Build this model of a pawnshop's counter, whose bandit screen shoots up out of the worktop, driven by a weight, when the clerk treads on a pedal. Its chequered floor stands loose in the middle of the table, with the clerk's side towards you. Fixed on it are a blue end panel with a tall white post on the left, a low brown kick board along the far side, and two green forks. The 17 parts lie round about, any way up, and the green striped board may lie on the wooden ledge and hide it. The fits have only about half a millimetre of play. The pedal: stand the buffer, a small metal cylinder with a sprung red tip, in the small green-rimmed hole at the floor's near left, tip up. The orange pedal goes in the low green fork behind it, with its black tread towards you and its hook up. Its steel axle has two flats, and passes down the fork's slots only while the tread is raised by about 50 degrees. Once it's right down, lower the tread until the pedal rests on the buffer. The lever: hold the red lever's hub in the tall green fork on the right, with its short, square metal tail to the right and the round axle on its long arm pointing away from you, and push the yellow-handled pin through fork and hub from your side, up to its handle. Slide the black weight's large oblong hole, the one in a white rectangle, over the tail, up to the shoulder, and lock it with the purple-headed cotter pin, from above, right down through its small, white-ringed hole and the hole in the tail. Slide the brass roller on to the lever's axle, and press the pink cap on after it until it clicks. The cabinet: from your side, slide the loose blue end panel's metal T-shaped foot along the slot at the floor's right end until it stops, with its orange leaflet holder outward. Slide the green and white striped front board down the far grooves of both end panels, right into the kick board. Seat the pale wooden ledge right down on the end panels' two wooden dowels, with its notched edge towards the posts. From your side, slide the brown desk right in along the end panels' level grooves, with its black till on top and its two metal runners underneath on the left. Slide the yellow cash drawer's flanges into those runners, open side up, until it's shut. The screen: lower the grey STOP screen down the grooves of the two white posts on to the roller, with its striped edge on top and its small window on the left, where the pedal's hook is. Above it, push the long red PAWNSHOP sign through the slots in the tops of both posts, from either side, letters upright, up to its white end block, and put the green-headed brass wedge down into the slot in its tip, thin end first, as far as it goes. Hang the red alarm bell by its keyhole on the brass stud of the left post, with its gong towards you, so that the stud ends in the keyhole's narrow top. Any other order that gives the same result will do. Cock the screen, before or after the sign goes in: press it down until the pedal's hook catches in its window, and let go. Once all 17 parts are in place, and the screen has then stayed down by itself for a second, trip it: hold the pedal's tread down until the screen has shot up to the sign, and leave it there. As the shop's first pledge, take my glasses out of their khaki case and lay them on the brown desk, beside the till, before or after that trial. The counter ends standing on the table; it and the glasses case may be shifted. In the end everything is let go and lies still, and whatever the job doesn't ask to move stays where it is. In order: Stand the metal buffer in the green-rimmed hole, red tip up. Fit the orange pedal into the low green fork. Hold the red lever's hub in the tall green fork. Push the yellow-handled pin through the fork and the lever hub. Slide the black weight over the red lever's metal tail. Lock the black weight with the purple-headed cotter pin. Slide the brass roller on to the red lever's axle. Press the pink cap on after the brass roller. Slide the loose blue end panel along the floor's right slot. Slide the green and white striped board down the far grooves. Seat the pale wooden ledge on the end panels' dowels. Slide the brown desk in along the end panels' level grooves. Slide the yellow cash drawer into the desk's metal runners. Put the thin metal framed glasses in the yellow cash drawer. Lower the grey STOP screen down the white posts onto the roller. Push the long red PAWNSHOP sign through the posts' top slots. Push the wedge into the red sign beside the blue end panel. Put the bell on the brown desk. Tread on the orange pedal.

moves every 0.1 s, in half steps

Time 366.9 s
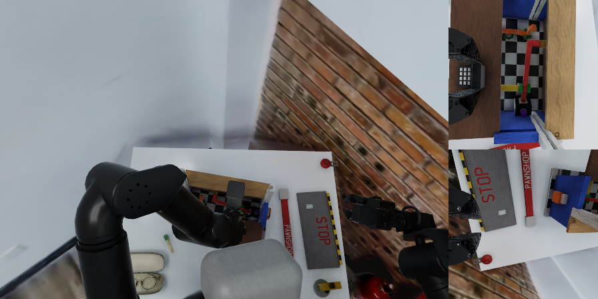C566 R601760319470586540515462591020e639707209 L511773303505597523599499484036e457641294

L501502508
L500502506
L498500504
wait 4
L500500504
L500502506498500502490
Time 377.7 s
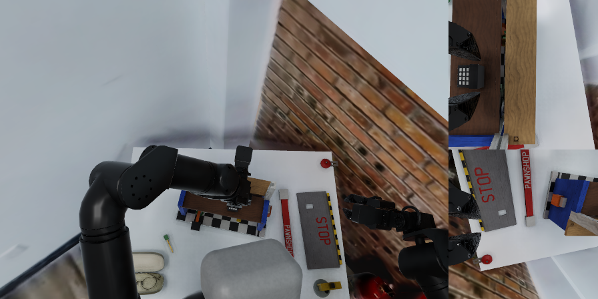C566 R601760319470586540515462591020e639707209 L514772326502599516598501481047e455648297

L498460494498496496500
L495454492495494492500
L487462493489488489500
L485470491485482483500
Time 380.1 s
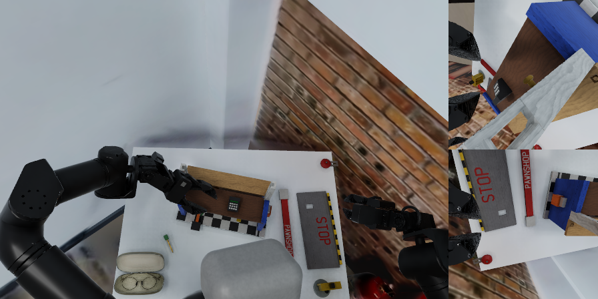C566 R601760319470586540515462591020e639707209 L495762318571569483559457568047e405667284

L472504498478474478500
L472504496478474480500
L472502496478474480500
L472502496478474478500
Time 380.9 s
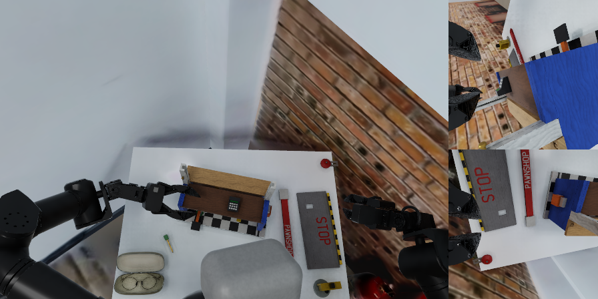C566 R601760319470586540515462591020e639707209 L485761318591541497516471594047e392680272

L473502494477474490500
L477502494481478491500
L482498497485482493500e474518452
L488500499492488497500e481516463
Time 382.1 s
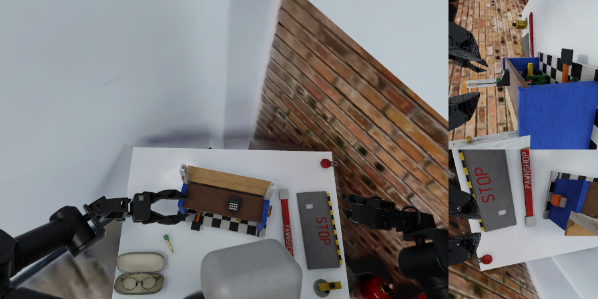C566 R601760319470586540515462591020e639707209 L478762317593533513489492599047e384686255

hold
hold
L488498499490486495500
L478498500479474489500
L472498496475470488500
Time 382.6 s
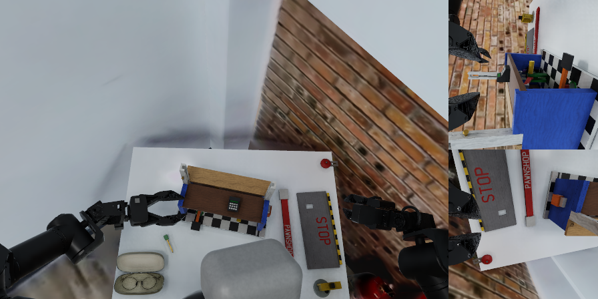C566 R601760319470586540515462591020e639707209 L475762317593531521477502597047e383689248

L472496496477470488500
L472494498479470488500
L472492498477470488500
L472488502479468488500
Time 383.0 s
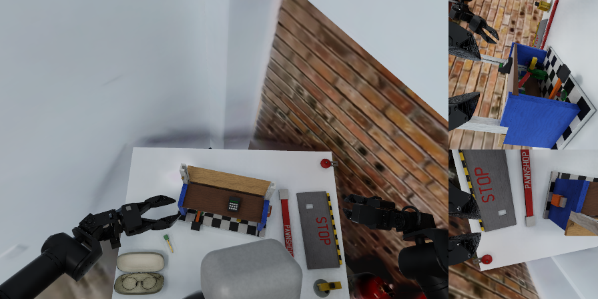C566 R601760319470586540515462591020e639707209 L469762316589529535458521589047e382696229

L472488502479468488500e507510431
L472494500477470488500e506498443
L472498496477472488500
L472496498477470488500
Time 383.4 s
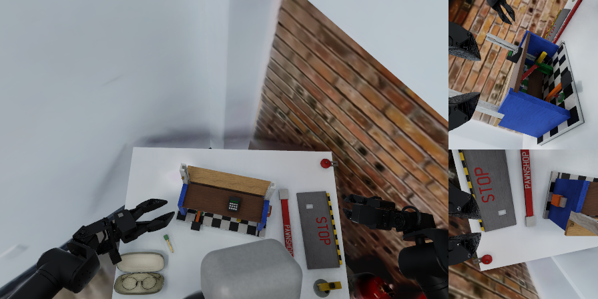C566 R601760319470586540515462591020e639707208 L463761316582529549443538573047e383698216

L472496498477470490500
R501510480496496506512 L472494498477470490500
R503522460493492515512 L470496496477470490500
R512534445489492519509 L472496496479472489500
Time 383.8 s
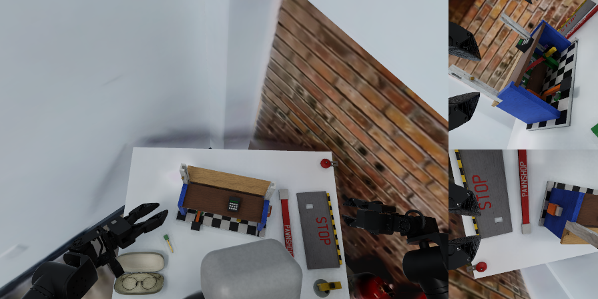C566 R600763313463585536512466593029e637708205 L457761316573532561433554551047e386698206

R516538439489492521500 L474496498479476491500e506482473
R512530451491494517500 L482498499484484495500e503480486
R512532451489494517500 L482498499484486497500
R510534443488490521500 L478498500482482495500
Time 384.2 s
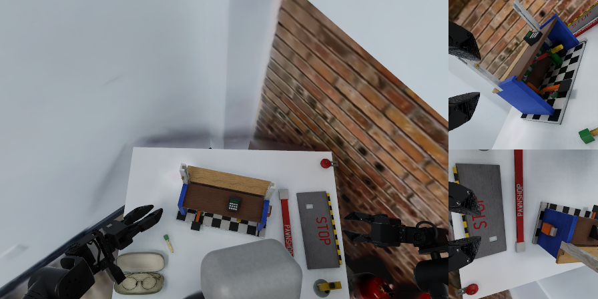C566 R601769303449582527509474596031e633711199 L453761316565538565430562534047e387695202

R514538441488492521500 L478496500484482495500
R512538441489492519500e487516489 L480496499482482495500
R509538437488490521500 L478498500480482495500
R508536443488490521500 L480496501484484497500
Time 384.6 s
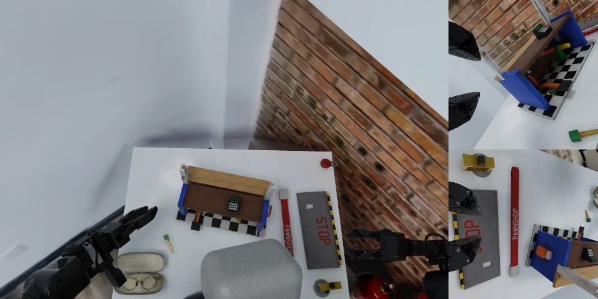C566 R603776290436575516505483598031e632713197 L449761316558545568429568516047e388693199

R510536445487490519500 L478496502484484497500
R508536441488490521500 L478496500482482495500e500482496
R508536443489492519500 L478496500482484495500e498480498
R510536443489490519500 L480498499482484497500
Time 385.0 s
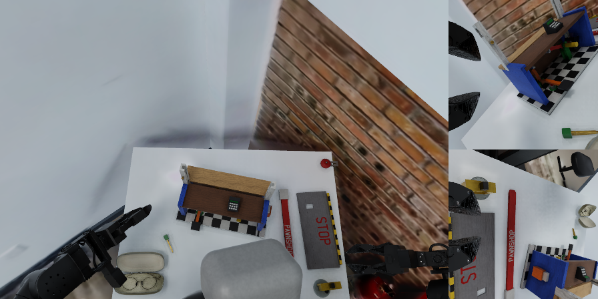C566 R605782278425566505499490600031e632714200 L444761316551553568430571497047e388691198

R508536439488488521500 L478498500482484497500
R508536445487490519500e517496535 L482496499482484495500
R502538446489492519500e519496537 L474498500478480496500
R500540442487490517500 L472498500476478496500
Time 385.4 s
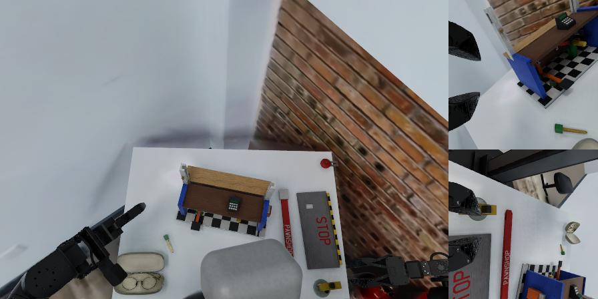C566 R605789267417555495492497600031e634715205 L439761316543562565434571476047e388689198

R497530458491494511500 L482496501486486497500
R491520481497496508500 L482494503484484495500
R487520483497496508500e510498525 L476498502475478494500
R489516489496498504500e518482527 L472496506473476494500
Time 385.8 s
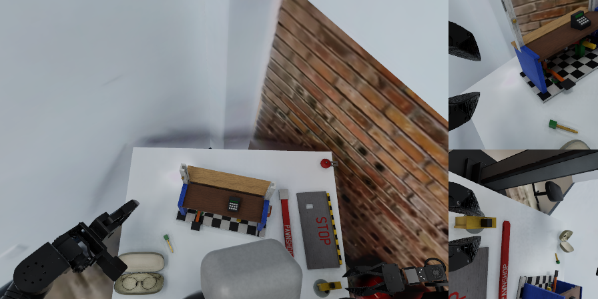C566 R604793262414550491489499599031e634717209 L435761316537571560442568456047e387688200

R499506492 L475496508473476494500
R500500496 L475494512471478494500e485484535
R498500496 L481494515473482494500e483486539
Re513480517 L487496513484488497500
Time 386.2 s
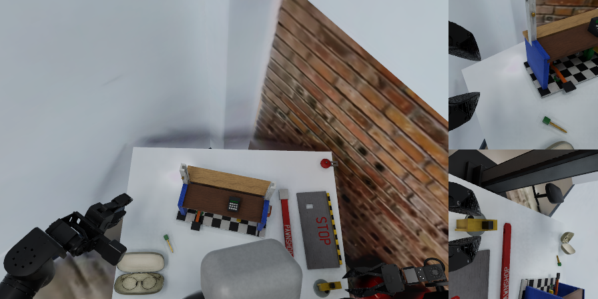C566 R603794261414550490488500599031e636715211 L430760317532580550453560435047e385687205

Re516478521 L489496511488490497500
R502502494 L489496509486488497500
R500504494 L489496513486488497500
L495496510490492497500
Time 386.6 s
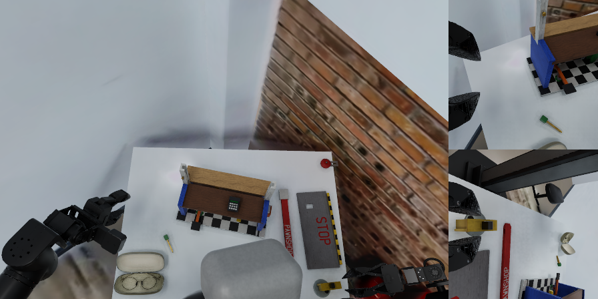C566 R604794261414550489488501599031e638713213 L429760319530584544459554426047e383687209

Re507490512 L491496511490492497500
Re509488513 L489496509486488497500
L493496509492492499500
L499496508
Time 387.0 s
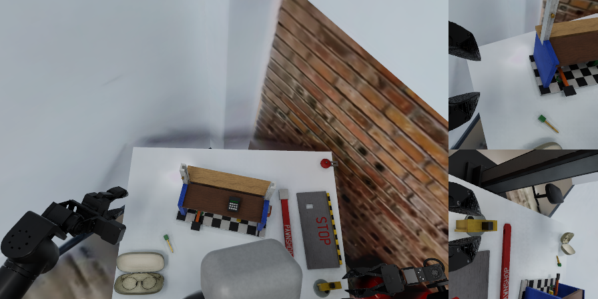C566 R604794261414550489488501599031e639711215 L427760320529587540465549420047e383687213

L498498504
hold
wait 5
R488506499
R476512498500502502500
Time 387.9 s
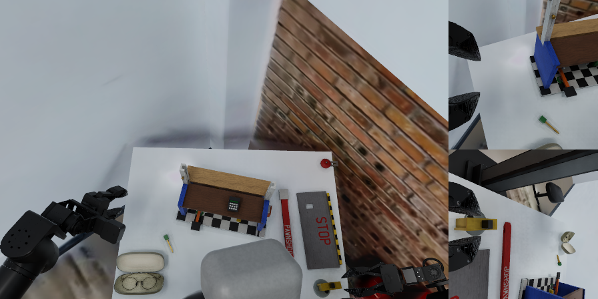C566 R603794261414550490488500599031e639711215 L427760320529587540465549420047e383687213

R479508493
R481508493
R482510495
R482510495
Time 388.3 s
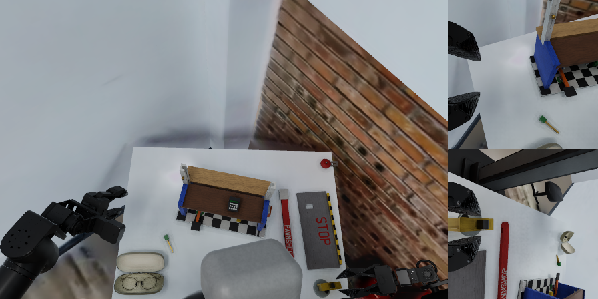C566 R599796261414549490489500599031e638712213 L427760320529587540465549420047e383687213

R484508495
R486508497
R486508495
R486508495
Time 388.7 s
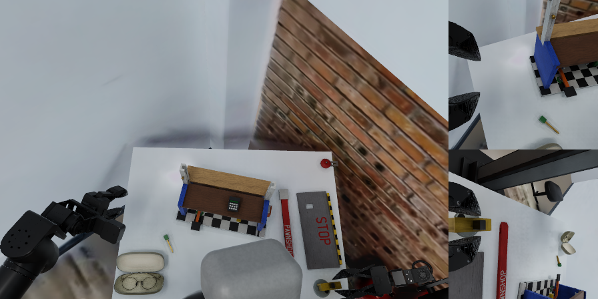C566 R596798260414549490489500599031e637713213 L427760320529587540465549420047e383687213

R486508497
R490504497
R496502498
hold
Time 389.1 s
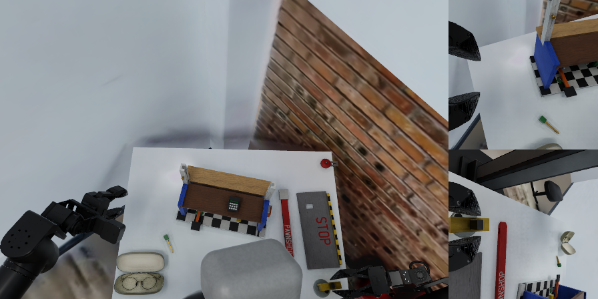C566 R595798260413549490489500599031e637714213 L427760320529587540465549420047e383687213

hold
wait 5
R500500500500500500469
R500500500500500500469
R500500500500500500478
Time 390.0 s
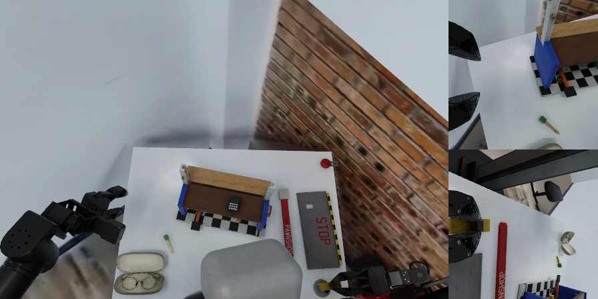C566 R595799260413549490489500599016e637713212 L427760320529587540465549420047e383687213

R500500500500500500485
R500500500500500500485
R500500500500500500485
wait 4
R500488500
R500478500
R488466505504502500490
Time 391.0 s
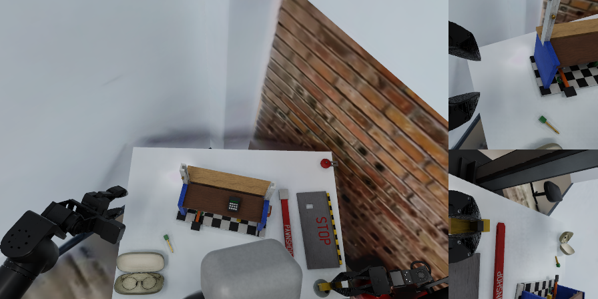C566 R594796260413549491490500599016e638711212 L427760320529587540465549420047e383687213

R478462508508502499490
R457466509516500499490
R441474514522502498490
R455480509516502501490
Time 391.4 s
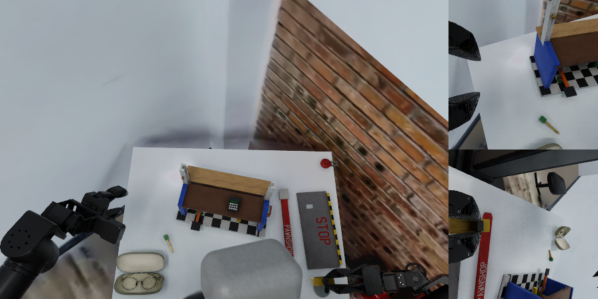C566 R586790263414551498491489599016e639705207 L427760320529587540465549420047e383687213

R453488513518502501490
R439496522524502498490
R432492523526502500490e468532450
R432490525526504500490e462536451
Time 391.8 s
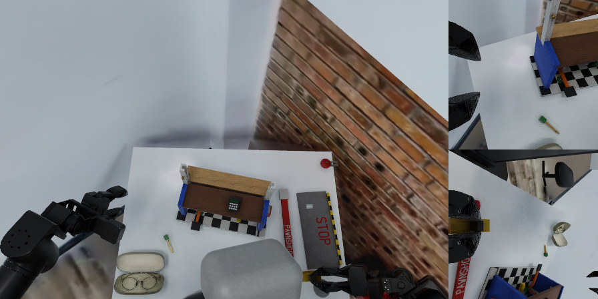C566 R574790266415552507492474596016e634709200 L427760320529587540465549420047e383687213

R430490529528506500490
R432488527526504502490
R432490525526504502490
R428492523528504500490
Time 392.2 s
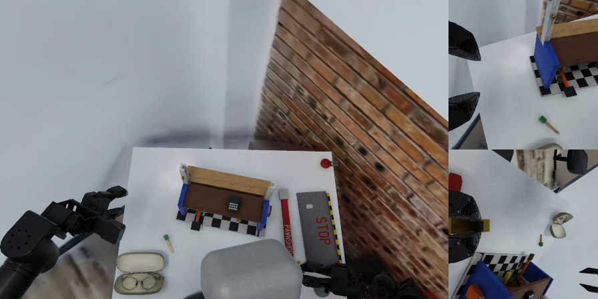C566 R561789271415550519494456590016e626716192 L427760320529587540465549420047e383687213

R429490521526504500490
R430488523526504502490
R428490525526504502490
R430490523526504502490
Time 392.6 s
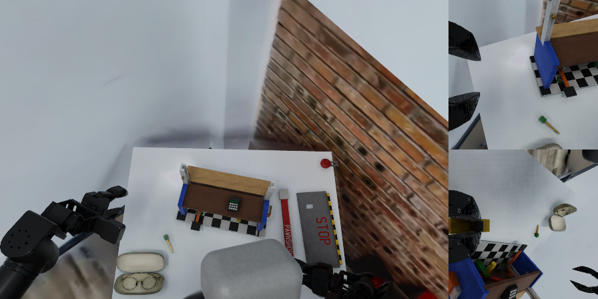C566 R547789275416546530496441580016e616724186 L427760320529587540465549420047e383687213

R430490523526504500490
R428490523526504500490
R430486523526504502490
R429488521526504502490
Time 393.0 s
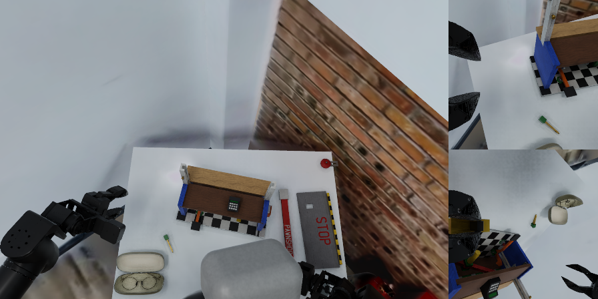C566 R534788279418540540498427568016e604731182 L427760320529587540465549420047e383687213

R427490521526504502490
R429488521524504502490
R430488523524504502490
R428488523526502500490
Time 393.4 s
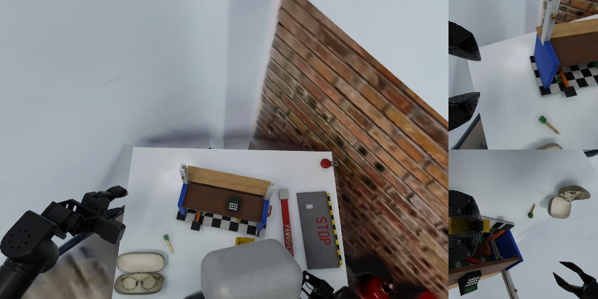C566 R520787283419533549499416554016e592736180 L427760320529587540465549420047e383687213

R429488521526502500490e480512505
R431486521526504502490e495510508
R425490514526502502490
R427490515524502502490
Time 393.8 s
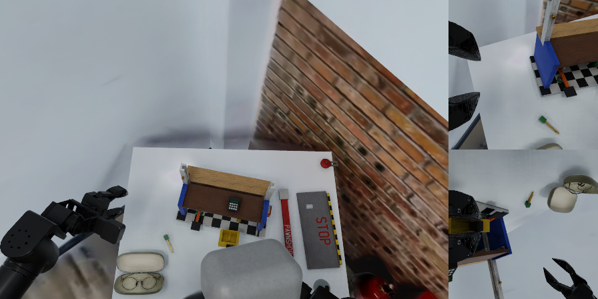C566 R506786288421523556500407537016e587739182 L427760320529587540465549420047e383687213

R429490519524502500490e489518517
R429490521526504500490e502520524
R425490512526500500490
R425492512524500502490
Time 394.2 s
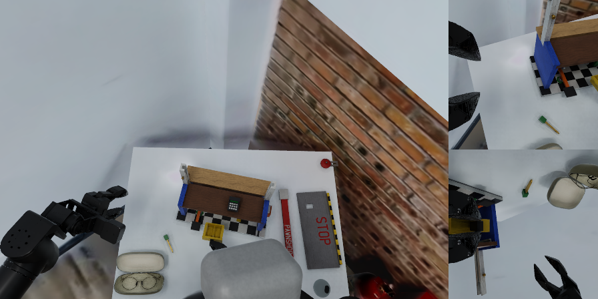C566 R495785292422514561499402522016e584742185 L427760320529587540465549420047e383687213

R433492519522502502490e488526533
R443492516518502501490e503524536
R458494505514498499490
R466494506510500501490
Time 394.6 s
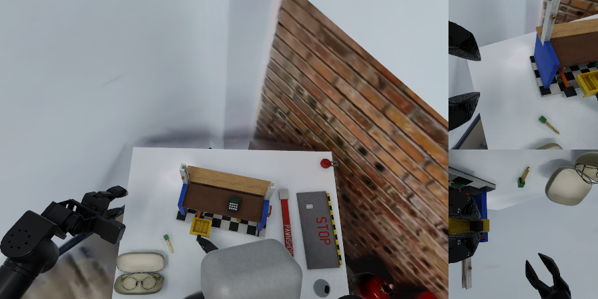C566 R483784295423505564500400508016e582747191 L427760320529587540465549420047e383687213

R475496516510502501490
R477496514508500501490e515518535
R483498513506500500490e527516538
R480498503506498500490
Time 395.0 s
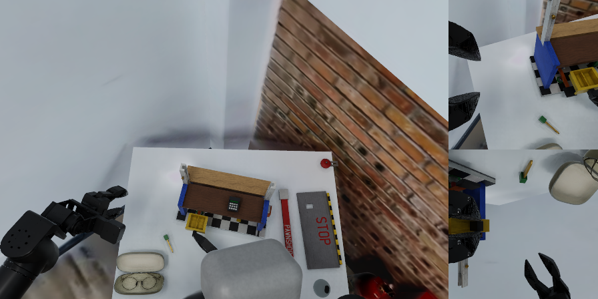C566 R480784298424502565500400503016e582749196 L427760320529587540465549420047e383687213

R484496501
R492498507
R497498512502500500490e518508527
R499498514e522510530
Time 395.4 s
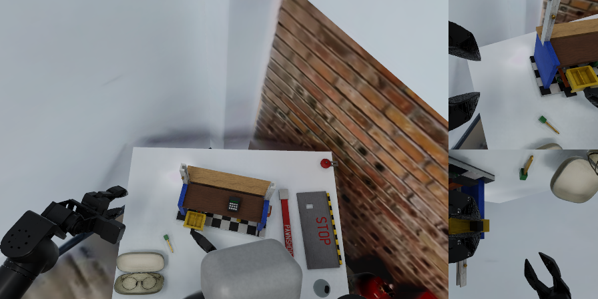C566 R478784300425501566500400501016e583751198 L427760320529587540465549420047e383687213

R494500506504498500490
R496498502
hold
hold
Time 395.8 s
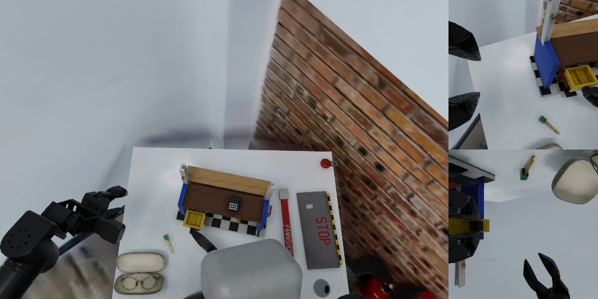C566 R478784301424500565500400500016e584751201 L427760320529587540465549420047e383687213

hold
R500496502500498502490
R502496502500498504490
R504498504
R504502504e517502517
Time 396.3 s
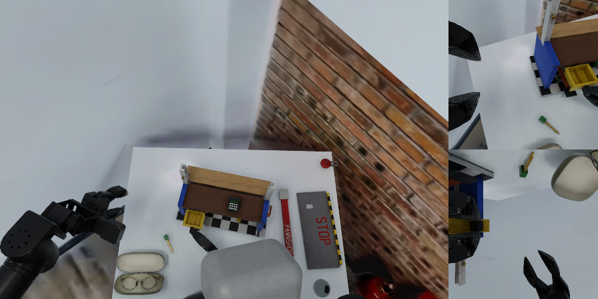C566 R478783301424499565501400500016e584752201 L427760320529587540465549420047e383687213

R504502504e519504519
R500502500
R500502502
R500502504
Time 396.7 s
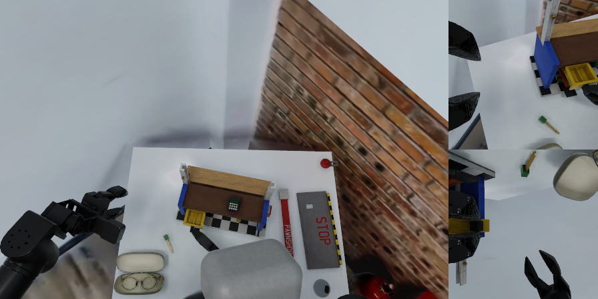C566 R478783302424499564501400500016e587752204 L427760320529587540465549420047e383687213

R503502508
R503502512e511504519
R505502512e511504517
R505502510
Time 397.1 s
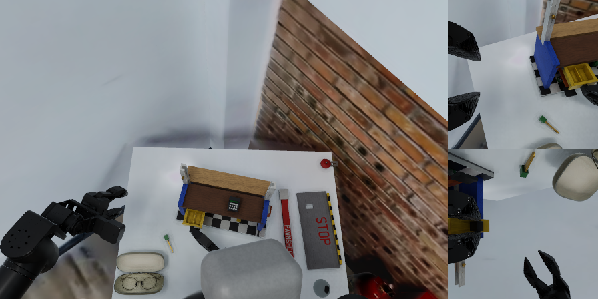C566 R478783302423499564502400500016e588752206 L427760320529587540465549420047e383687213

R507500510
R507500510
R507500510
R507500510
R507500510
R507500510
R507500510
R507500510
R507500508
R507500508
R507500510
R506502502
R504502498
R504502498
R502500496500498500490
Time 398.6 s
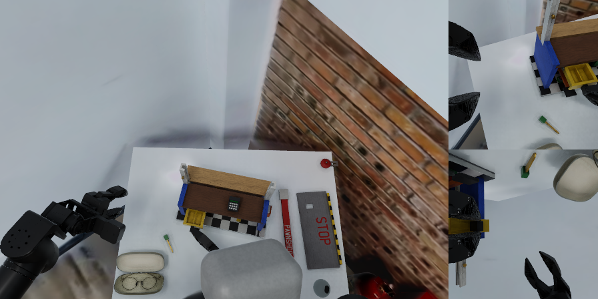C566 R478783302423499564501400500016e588752205 L427760320529587540465549420047e383687213

R500500496e513500509
R500500498
R498500498
R500500500
